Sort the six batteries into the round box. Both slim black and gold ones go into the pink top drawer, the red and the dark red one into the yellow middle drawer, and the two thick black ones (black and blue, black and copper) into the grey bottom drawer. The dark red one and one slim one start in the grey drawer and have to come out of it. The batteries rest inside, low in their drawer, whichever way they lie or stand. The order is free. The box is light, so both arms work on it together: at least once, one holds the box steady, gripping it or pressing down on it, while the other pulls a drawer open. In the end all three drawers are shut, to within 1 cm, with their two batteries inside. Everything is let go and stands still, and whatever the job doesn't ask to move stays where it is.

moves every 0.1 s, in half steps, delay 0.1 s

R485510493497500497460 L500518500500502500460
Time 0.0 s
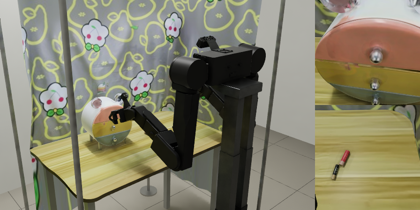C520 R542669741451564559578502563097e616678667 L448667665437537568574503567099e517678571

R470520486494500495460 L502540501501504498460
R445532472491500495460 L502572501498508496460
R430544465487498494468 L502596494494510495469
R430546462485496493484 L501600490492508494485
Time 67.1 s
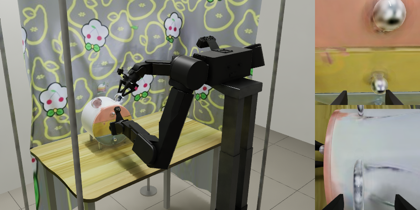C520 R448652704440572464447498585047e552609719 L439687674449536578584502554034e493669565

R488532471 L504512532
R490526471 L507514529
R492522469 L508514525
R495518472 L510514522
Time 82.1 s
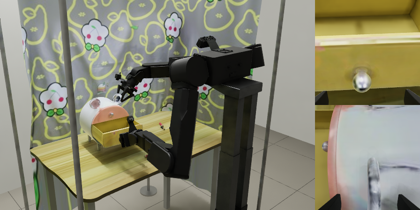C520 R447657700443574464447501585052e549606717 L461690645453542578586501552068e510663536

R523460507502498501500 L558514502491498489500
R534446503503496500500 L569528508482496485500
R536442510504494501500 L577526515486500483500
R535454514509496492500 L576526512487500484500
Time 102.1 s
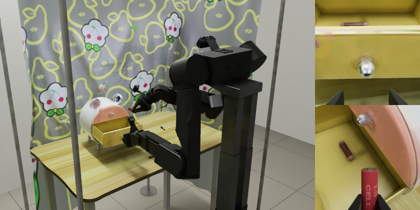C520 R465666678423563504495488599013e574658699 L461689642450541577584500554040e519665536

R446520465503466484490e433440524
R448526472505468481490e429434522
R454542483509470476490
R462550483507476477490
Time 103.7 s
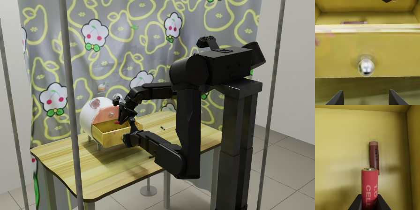C520 R449680671449585484448485584013e548633703 L461689642450541577584500554040e520665536

R496508489
R498506490
R497506487
R497504487
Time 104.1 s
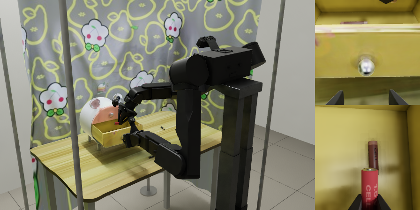C520 R449681671450585484448485584013e547632702 L461689642450541577584500554040e520665536

R498502490e491490498
hold
R500502503
hold
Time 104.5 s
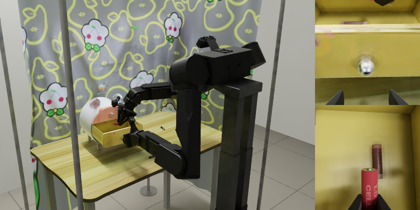C520 R449681669450585483448486584013e546631702 L461689642450541577584500554040e520665536

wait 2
R500518500
R498532499
R499544502
R501548498
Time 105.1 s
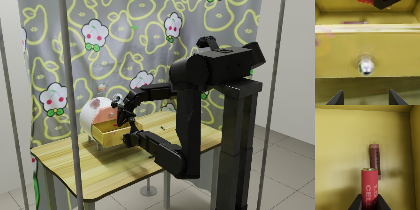C520 R447684670449585483448486584013e545631701 L461689642450541577584500554040e520665536

R503544497
R503536497
R503520497
R504512495
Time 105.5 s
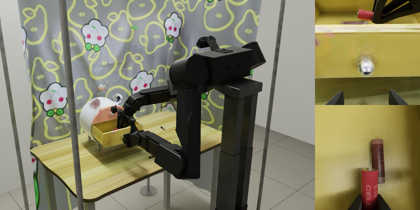C520 R447690670450585484449486585013e544632699 L461689642450541577584500554040e520665536

R504506495498498499514
R502504494498498499514
R502484494500500500512
R505462491
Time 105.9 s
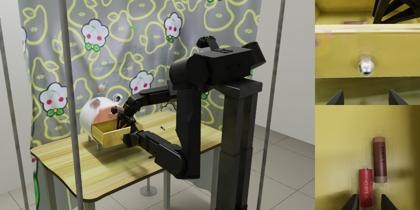C520 R448691671451586484448486584022e544632699 L461689642450541577584500554040e520665536

R507434485e512486526
R510418488496498507500e519484537
R511428512502498507500
R525438513499498507500 L496500507
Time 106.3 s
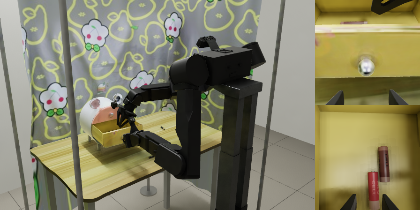C520 R449681667451585483448487585023e546631702 L461689642450541577584500554040e520665536

R537436515496500507500 L491500514
R544426519495498509500 L488498521
R528450516496498507500 L489496519
R535468524499498507500 L480492533
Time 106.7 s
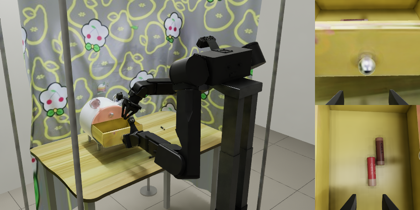C520 R455671670449584482448486584023e552630709 L461690643450542576584500554040e519665537

R549476538 L474494541
R560478556 L469494550
R549484547 L464494558
R536486525496500505500 L459496567
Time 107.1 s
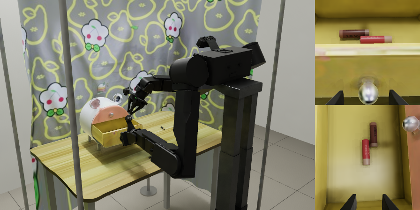C520 R463668677448584483449485584023e560631716 L457690649450541576584500555040e515668543

R527488512496498505500 L459494567
R519492511 L457494566
R512494510 L456496568
R507492504 L455496572
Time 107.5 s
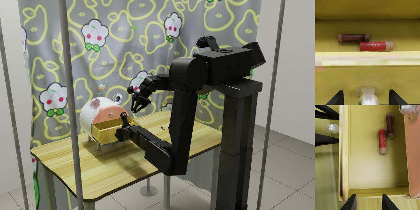C520 R467667679447583483448485584023e564631718 L449690660450541576584500555040e508671554

R507494504 L454494574
R508494506 L455494572
R508494506 L468494551
R505496507 L478494536
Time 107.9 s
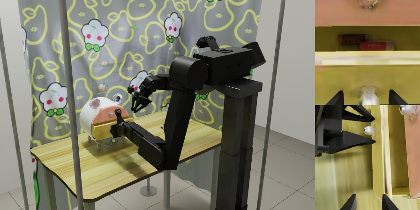C520 R467666679447583482448485584023e565631718 L441690672450541576584500555040e501673565

R503498503 L480496530
L481494531
L483488533
L488490524
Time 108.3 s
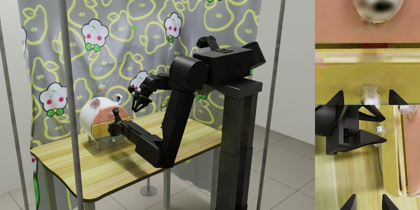C520 R468666679446582482448485584023e566631719 L439691675450542576584500555040e498673570

L490490521
L491490516
L494490516
L494490513
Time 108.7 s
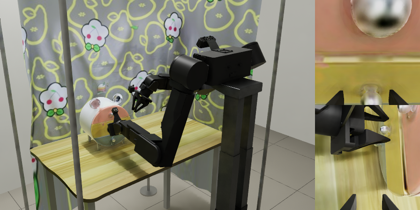C520 R468666680446582482449485584023e566631719 L438691677450542576584500555040e498673571

L496488515
L494488513
L496488515
L505482497
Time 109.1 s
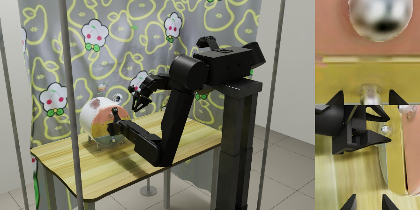C520 R468666680446582482448485584023e566631719 L437691678450542576584500555040e497673572

L516478477
L526460459503500503493
L532458443502500501493
L526458444502500501495
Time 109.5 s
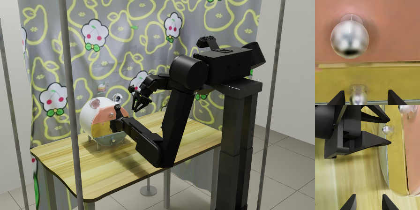C520 R468666680446582482448485584023e566631719 L442686676452540578585500553036e499673570

L504446461
L490442478503500505500
L489446488505500507500
L489458488
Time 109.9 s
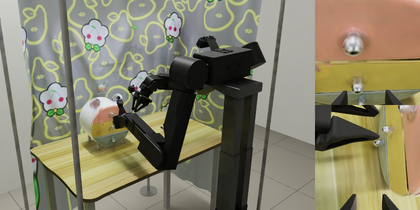C520 R468666680446582482448485584023e566631719 L445677672452539579585499552034e501673565

L488462490
L485466490503500503500
L484468491
L482472490
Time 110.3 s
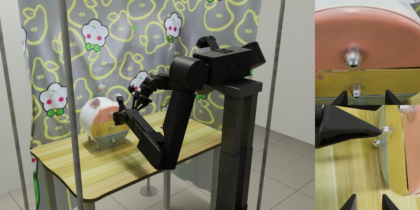C520 R468666680446582482449485584023e566631719 L446673672453539579586499552034e500672565

L485470493503500505500
L485470493503500505500
L485474490
L485474493
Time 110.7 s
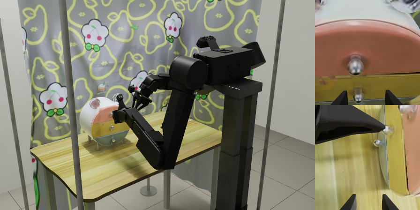C520 R468666680446582482449485584023e566631719 L445670672453538580586499551034e499672565

L485478493
L486484491
L488488490
L488488490
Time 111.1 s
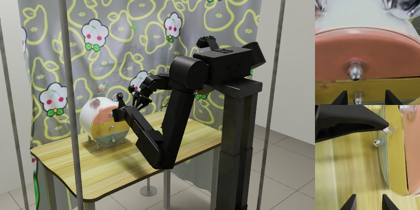C520 R468666680446582482449485584023e566631719 L445668672453537580586500551034e498672565

L488490490
L488490490
L491492492
L495496496
hold
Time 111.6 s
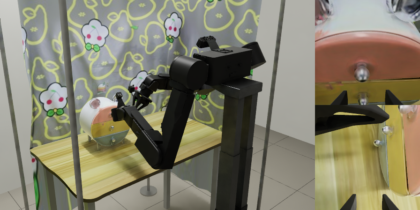C520 R468666680446582482449485584023e566631719 L444667671452537580586500551034e498671564

hold
hold
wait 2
R496500505499504502500e500506497
R483494520498514506500e503518490
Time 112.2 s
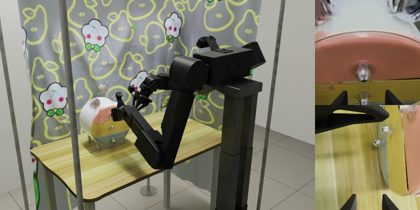C520 R468666680446582482449485585023e566633718 L444667671452537580586500551034e498671564

R469490540495530512500e504536480
R460488560490544515500e504552467
R461494574486552514500e503564453
R470510595481564513500e505574439
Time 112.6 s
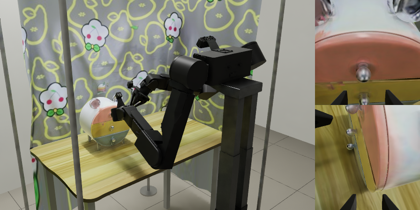C520 R462663694434575497478484596023e569641713 L444667671452537580586500551034e498671564

R495534618478574508500e510580430
R530566629475580502500e517582420
R562598625471584497500e522580414
R592624608471582491500e523576410
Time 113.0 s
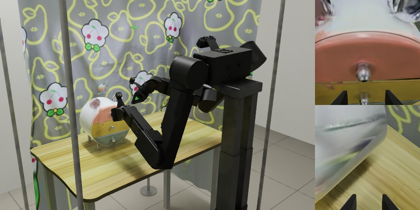C520 R468672723437573526536497593023e573656700 L444667671452537580586500551034e498671564

R614642585470578486500e522568406
R628648556473572482500e520558407
R630642528476562479500e518546416
R615624503477550481500e515534426
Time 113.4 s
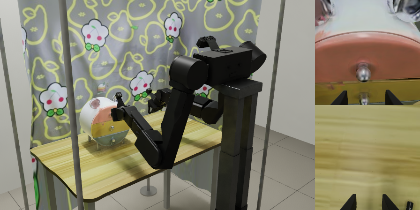C520 R492695740461582542575502566023e579668686 L444667671452537580586500552034e498671564

R587596490482536485500e506524443
R545558480488520490500e498512462
R508528481493506496500e493504481
R487508484
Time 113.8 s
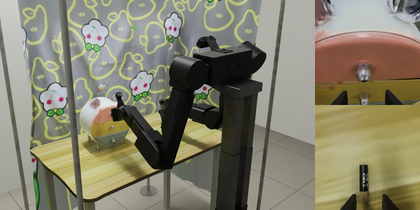C520 R510711742479589541589499546023e582672676 L444667671452537580586500552034e498671564

R484506484
R486506486
R486506483
R487506484
R489504488
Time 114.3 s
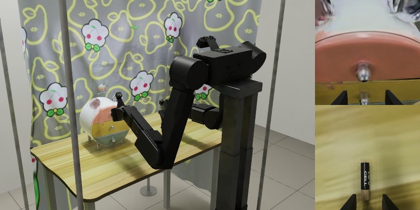C520 R509711741479589540589500546023e582673676 L444667671452537580586500552034e498671564

R495502496
hold
hold
hold
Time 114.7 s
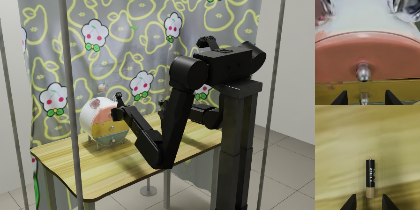C520 R509712740479590539589500546023e581672676 L444667671452537580586500552034e497671565

R497518510500500500506 L488504514
R493536520500498500506 L477510528
R495536519496500499505 L474514533
R501524517e503490534 L484520528
R501514514e510492532 L499524523
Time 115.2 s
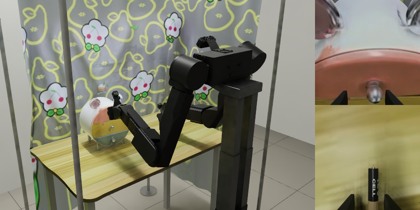C520 R507717741478590538589502546027e580671677 L438666674450535579585501553034e494671568

R507508519507496495500 L503520521
R510506519 L503518515
R508506515 L504516514
R508504515 L507514511
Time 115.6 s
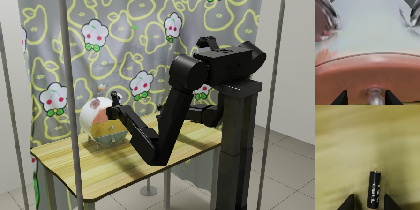C520 R506719742478590538588501547027e580670680 L437668676451536580585501552034e493670570

R508502515e512492529 L508514509
R510504513501500498478e515492531 L506514508
R512504513504498495477 L506514508
R509504511501500496487 L508508506500500497475
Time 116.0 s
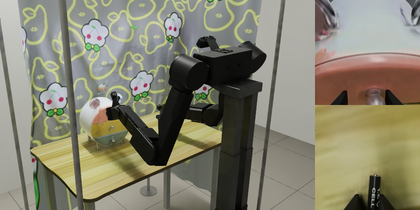C520 R506720743478590539589502546014e581670683 L436669677451536579585501552034e493671571

R508504506 L508502506501500498475
R508504506 L502498501502498501487
R509504508 L500498500500500500493
R508492506e515496520 L511500483500500500493
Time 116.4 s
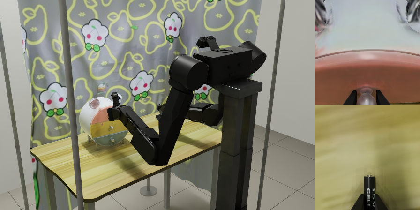C520 R506720743479590539588501547009e581669684 L437669678451536579585501552017e494671571

R509480505e518496523 L520498467500500500492
R505458507 L535500446
R496440505 L545500434
R487446503505498507492 L538500448
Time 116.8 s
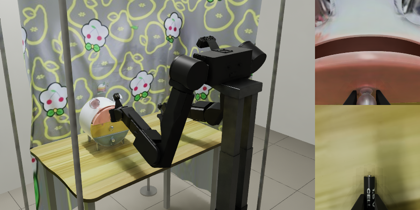C520 R508717743482591537589499546009e583668687 L441669672451536579585500553017e497672567

R491456505505498507492 L537500447
R497466503 L539500441
R496470505 L538502446
R495478503e507496514 L533502455
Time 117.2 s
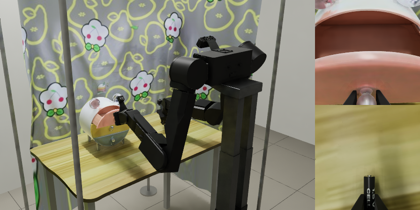C520 R507711744480591537588500547009e583668688 L448669663451536579585500553017e503671557

R496484502e508494515 L528500461
R498484506 L529502459
R492480506505500504492 L526502467
R487480503505500504492 L522502471
